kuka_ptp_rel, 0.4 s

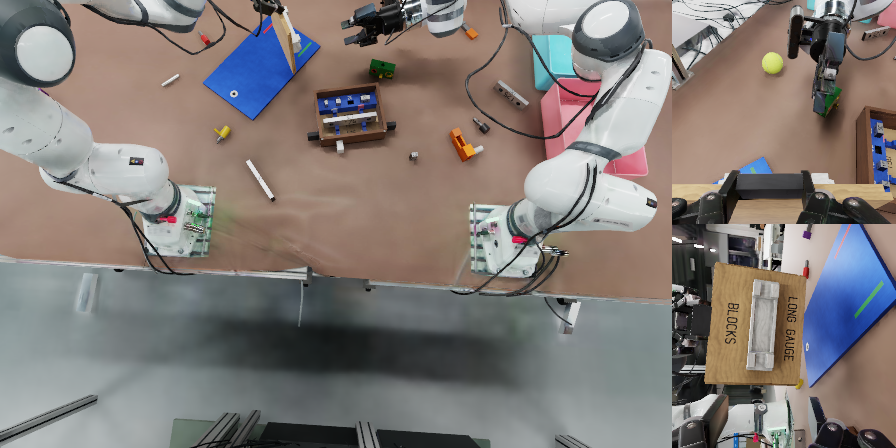R joints -14 68 58 -91 42 137 -36, 543 23 163, -25 95 -17, 10 -15 -98, 65. L joints 4 1 -27 -130 -63 150 91, 547 217 261, 28 -63 -72, -90 -43 2, 51. Camera -246 9 1035, 22 1 -98, 6 -100 0

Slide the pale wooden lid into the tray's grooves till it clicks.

R: PTP_REL {A1 2.26, A2 1.76, A3 0.15, A4 2.45, A5 0.71, A6 0.04, A7 0.98}
R: GRIP(64.2)
L: PTP_REL {A1 -0.97, A2 1.31, A3 -1.05, A4 0.73, A5 -5.77, A6 -2.68, A7 9.13}
L: GRIP(10.9)
